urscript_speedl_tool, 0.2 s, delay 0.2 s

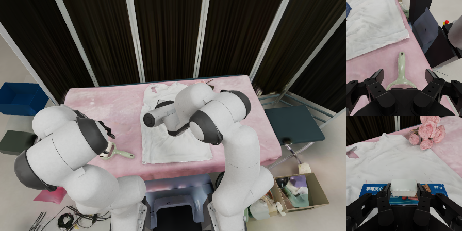R -32 1043 729, 29 71 65, 91 0 -41, 49. L -356 995 478, 53 84 -12, -23 0 -97, 85. Camera 1142, -1 83 56, 100 1 0

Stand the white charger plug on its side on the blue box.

speedl(in_tool([0.004, 0.001, -0.034, 0.00, 0.00, 0.00]), a=5) # right
rq_move(12) # right
speedl(in_tool([0.000, 0.000, 0.000, 0.00, 0.00, 0.00]), a=5) # left
rq_move(0) # left
